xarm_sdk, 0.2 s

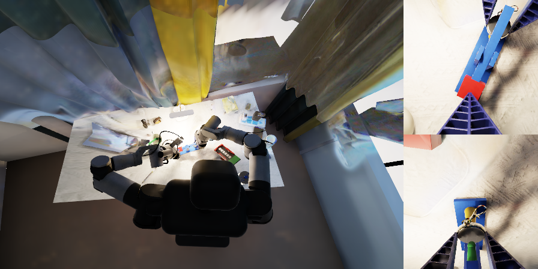R 361 57 59, -9 24 -97, -94 -33 1, 38. L 316 172 71, 35 -36 -87, -71 -71 1, 0. Camera 42 21 1297, 30 0 -95, 3 -100 1
right.set_servo_cartesian([361.1, 56.5, 58.6, 179.5, 15.0, -70.8])
right.set_gripper_position(314)
left.set_servo_cartesian([316.4, 172.4, 70.9, 179.4, -29.8, -44.6])
left.set_gripper_position(0)

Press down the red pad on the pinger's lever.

right.set_servo_cartesian([361.3, 56.1, 58.4, 179.6, 14.9, -70.8])
right.set_gripper_position(0)
left.set_servo_cartesian([318.3, 170.9, 87.9, 179.5, -30.2, -44.9])
